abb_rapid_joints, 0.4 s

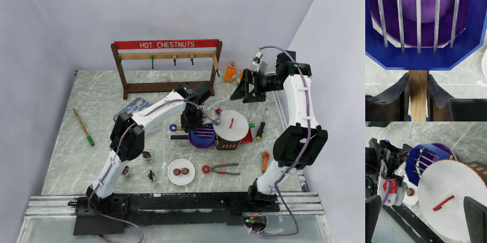R joints -9 100 102 -74 -47 -11, 352 -242 264, 33 68 -65, 30 -73 -61, 87. L joints -50 130 121 -71 10 40, 300 -45 109, 0 -25 -97, -100 0 0, 16. Camera -175 17 953, 52 -4 -85, -2 -100 3
T_ROB_R: MoveAbsJ [-9.5,100.1,102.2,-74.1,-47.0,-11.5], vmax, fine, tool0;
T_ROB_R: g_MoveTo 87.3;
T_ROB_L: MoveAbsJ [-49.5,129.9,121.4,-71.2,9.8,40.4], vmax, fine, tool0;
T_ROB_L: g_MoveTo 16.0;

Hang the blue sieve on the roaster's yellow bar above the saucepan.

T_ROB_R: g_MoveTo 87.6;
T_ROB_L: MoveAbsJ [-48.1,123.5,107.6,-59.1,14.6,40.3], vmax, fine, tool0;
T_ROB_L: g_MoveTo 0.0;
